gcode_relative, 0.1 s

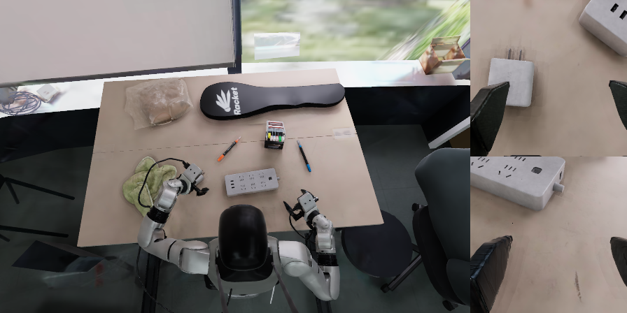R 218 -212 46, 75 43 -50, 52 -86 5, 82. L 289 159 72, 36 -48 -80, -72 -69 9, 82. Camera -29 13 1066, 39 0 -92, -4 -100 -2

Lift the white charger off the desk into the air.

T2 G91 G1 X6.3 Y1.2 Z-0.5 A2.8 B1.8 C-1.0 S81.8
